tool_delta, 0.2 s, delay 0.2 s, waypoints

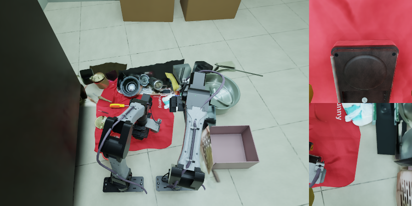R 127 687 424, -3 90 44, 100 3 1, 94. L -82 941 435, -2 100 -1, -24 -1 -97, 94. Camera 997, -1 84 54, 100 2 0

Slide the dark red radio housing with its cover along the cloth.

R500500500 L500503519499501500500
